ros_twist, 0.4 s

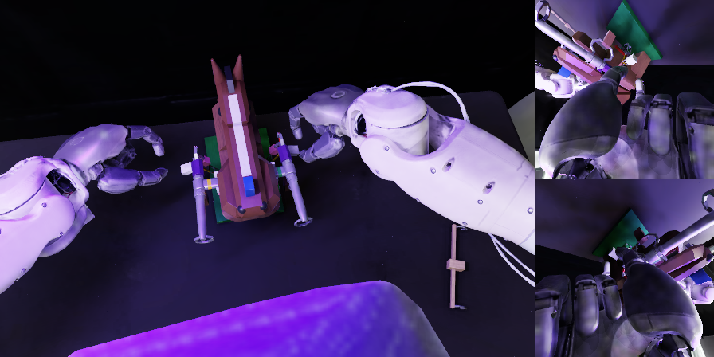R 542 -98 127, 1 25 -97, -100 -4 -2, 26, tips -48 -74 194, -45 -111 199, -27 -77 97, -7 -80 92, 12 -87 82. L 529 145 145, 7 -63 -77, 99 10 0, 26, tips -47 74 189, -45 113 194, -27 81 96, -7 82 90, 12 88 79. Camera 173 13 798, 42 -6 -91, -13 -99 0

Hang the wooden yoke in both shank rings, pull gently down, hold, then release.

right_twist: {linear: {x: 0.004, y: -0.040, z: 0.047}, angular: {x: 0.01, y: -0.01, z: 0.00}}
right_gripper: {position: 0.028}
right_thumb: {thumb_x: 0.000, thumb_y: 0.000, thumb_z: 0.000}
right_index: {index_x: 0.000, index_y: 0.000, index_z: 0.000}
right_middle: {middle_x: 0.000, middle_y: 0.000, middle_z: 0.000}
right_ring: {ring_x: 0.000, ring_y: 0.000, ring_z: 0.000}
right_little: {little_x: 0.000, little_y: 0.000, little_z: 0.000}
left_twist: {linear: {x: 0.000, y: 0.000, z: 0.000}, angular: {x: 0.00, y: 0.00, z: 0.00}}
left_gripper: {position: 0.028}
left_thumb: {thumb_x: 0.000, thumb_y: 0.000, thumb_z: 0.000}
left_index: {index_x: 0.000, index_y: 0.000, index_z: 0.000}
left_middle: {middle_x: 0.000, middle_y: 0.000, middle_z: 0.000}
left_ring: {ring_x: 0.000, ring_y: 0.000, ring_z: 0.000}
left_little: {little_x: 0.000, little_y: 0.000, little_z: 0.000}
